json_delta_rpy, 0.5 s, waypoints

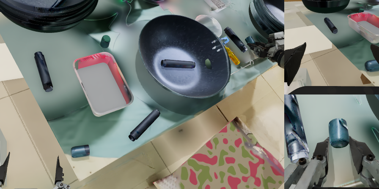R 725 -595 18, 80 2 -60, 16 -97 18, 28. L 302 227 115, 95 -11 -28, -12 -99 -2, 92. Camera 152 197 701, 42 -33 -84, -15 -94 30

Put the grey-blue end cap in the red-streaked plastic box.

{"right": {"position": {"x": -7.6, "y": 36.3, "z": 68.9}, "rotation": {"roll": 0.2, "pitch": 0.0, "yaw": -0.2}, "grip": 0.18}}
